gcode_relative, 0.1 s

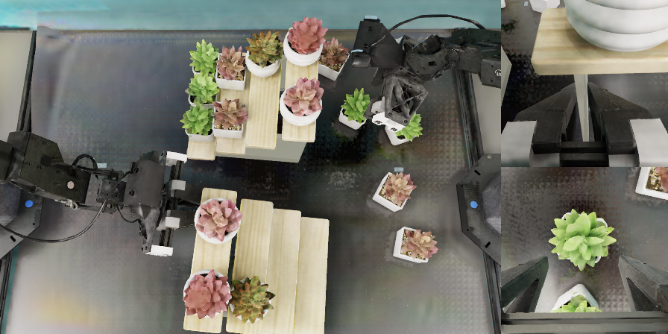R 188 -210 91, 9 31 -95, 96 -28 0, 60. L -30 64 122, -8 -92 -39, -100 9 0, 7. Camera -166 21 811, 29 -2 -96, 1 -100 2

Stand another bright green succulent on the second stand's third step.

T1 G91 G1 X1.0 Y2.6 Z-7.4 A0.0 B0.0 C0.0 S60.7
T2 G91 G1 X0.0 Y0.0 Z0.0 A0.0 B0.0 C0.0 S0.0
